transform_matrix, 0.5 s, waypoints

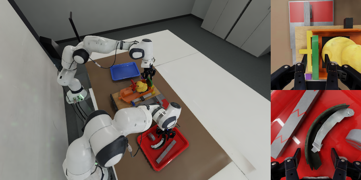R 546 -408 19, -23 -26 -94, -75 67 0, 66. L 645 34 217, 2 -24 -97, -100 -1 -2, 42. Camera 245 -528 951, 26 55 -79, 90 -43 0
right matrix: -0.625 -0.746 -0.229 0.546 -0.698 0.666 -0.263 -0.408 0.348 -0.005 -0.937 0.019; gripper: 0.066
left matrix: 0.000 -1.000 0.024 0.645 -0.971 -0.005 -0.238 0.034 0.238 -0.023 -0.971 0.217; gripper: 0.042

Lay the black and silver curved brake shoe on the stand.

right matrix: -0.627 -0.745 -0.228 0.545 -0.698 0.667 -0.260 -0.408 0.346 -0.004 -0.938 0.020
left matrix: 0.002 -1.000 0.016 0.643 -0.972 -0.006 -0.234 0.053 0.234 -0.015 -0.972 0.268
